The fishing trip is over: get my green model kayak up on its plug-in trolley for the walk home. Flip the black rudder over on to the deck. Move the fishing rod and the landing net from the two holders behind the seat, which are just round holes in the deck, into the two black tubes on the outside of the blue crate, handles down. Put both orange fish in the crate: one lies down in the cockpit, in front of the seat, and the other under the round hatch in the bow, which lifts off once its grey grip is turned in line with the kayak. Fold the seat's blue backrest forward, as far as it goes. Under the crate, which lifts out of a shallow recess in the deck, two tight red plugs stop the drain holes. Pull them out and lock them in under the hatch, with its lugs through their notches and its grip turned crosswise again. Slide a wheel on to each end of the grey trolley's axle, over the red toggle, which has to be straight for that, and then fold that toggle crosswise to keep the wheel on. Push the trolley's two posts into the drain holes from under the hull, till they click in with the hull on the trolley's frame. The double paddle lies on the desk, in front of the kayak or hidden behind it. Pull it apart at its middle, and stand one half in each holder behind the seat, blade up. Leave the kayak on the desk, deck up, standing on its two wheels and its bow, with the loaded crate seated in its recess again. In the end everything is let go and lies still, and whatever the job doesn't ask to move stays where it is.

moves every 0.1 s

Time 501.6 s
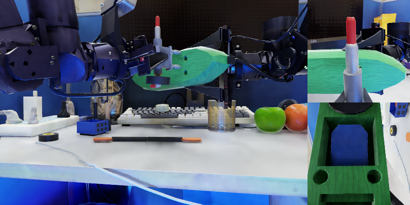C502 R517486377402502519500599489076 L505483361579486560560495420015

R500486499508499500490 L503506503497502500490
R501485499509499500490 L505506503
R500485499509499500490 L508506505
R500485499509499500490 L508509504
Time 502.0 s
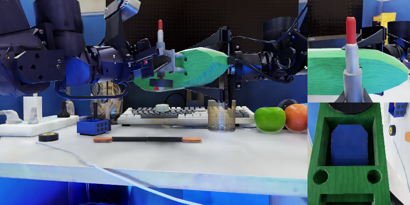C502 R517487377402502519500599488076 L507484362579487560559493420015

R501484499509499501490 L506510503
R500484499509499501490 L504511502
R499484498509498501490 L504510502
R499486498508498500490 L504505503
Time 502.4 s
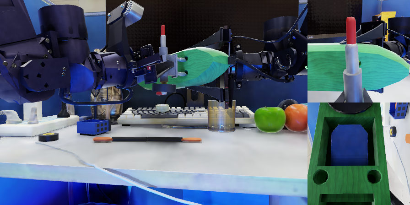C502 R518486378402502520500599489076 L508486362579486559559494420015

R499486497508498500490 L506503503
R498485496508498500490 L506502504
R499484497509498500490 L505501504
R500484498509499500490 L503502503
